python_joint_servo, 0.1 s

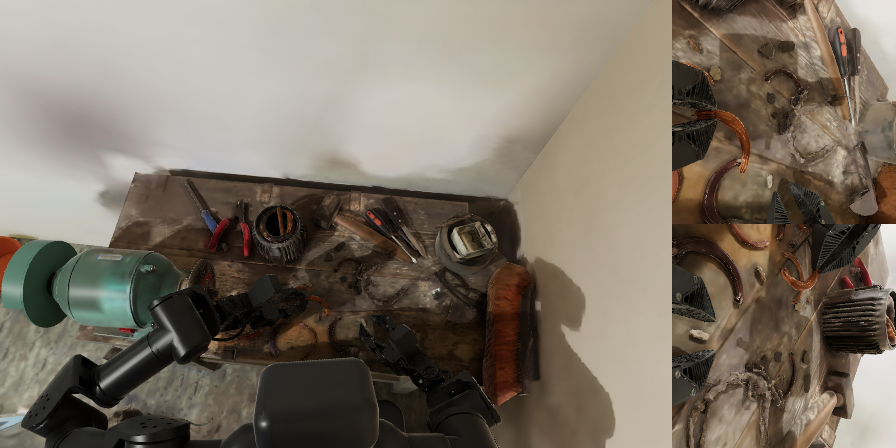R joints 44 -26 3 -148 -6 40 16, 299 -120 34, 66 49 -58, 60 -80 0, 28. L joints -20 56 -35 -138 47 58 -11, 354 45 71, 30 -65 -70, -91 -41 0, 8. Camera 62 -35 1154, 42 -1 -91, -3 -100 0
right.servo_j([0.761, -0.458, 0.058, -2.589, -0.101, 0.692, 0.286])
right.gripper.move(0.028)
left.servo_j([-0.343, 0.970, -0.619, -2.415, 0.818, 1.013, -0.191])
left.gripper.move(0.008)

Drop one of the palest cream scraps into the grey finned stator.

right.servo_j([0.752, -0.456, 0.070, -2.572, -0.095, 0.683, 0.282])
left.servo_j([-0.293, 0.984, -0.580, -2.440, 0.866, 1.013, -0.114])
left.gripper.move(0.000)
